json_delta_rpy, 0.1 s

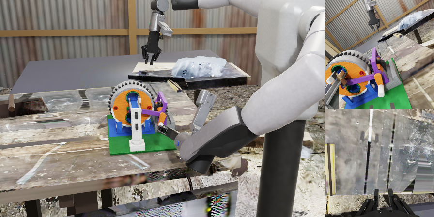R 448 -481 134, 21 24 -95, 92 28 28, 18. L 406 97 56, 24 -95 -20, -86 -11 -50, 33. Camera 489 1137 531, -6 -93 -36, -100 6 0

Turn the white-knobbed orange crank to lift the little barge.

{"right": {"position": {"x": -12.6, "y": -14.9, "z": -8.4}, "rotation": {"roll": -0.7, "pitch": 0.9, "yaw": -0.3}, "grip": 0.25}, "left": {"position": {"x": 0.3, "y": 0.2, "z": 0.4}}}
